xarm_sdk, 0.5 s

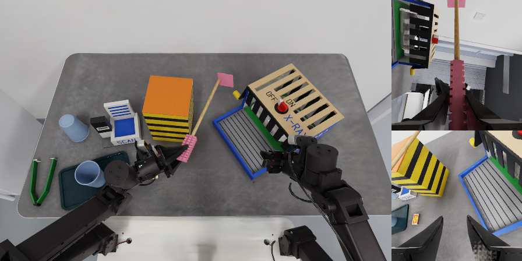R 243 -197 236, 64 48 -61, 16 -85 -50, 33. L 239 42 265, 47 -88 8, 15 17 98, 18. Camera 2 8 893, 43 1 -90, 2 -100 0
right.set_servo_cartesian([242.9, -197.2, 236.1, -140.5, -38.2, -16.4])
right.set_gripper_position(318)
left.set_servo_cartesian([239.1, 42.5, 265.3, 85.3, 11.9, 26.9])
left.set_gripper_position(171)

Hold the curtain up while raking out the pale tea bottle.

right.set_servo_cartesian([227.2, -257.7, 210.6, -155.3, -46.1, 3.7])
right.set_gripper_position(374)
left.set_servo_cartesian([238.9, 42.5, 265.0, 85.3, 11.9, 26.9])
left.set_gripper_position(0)
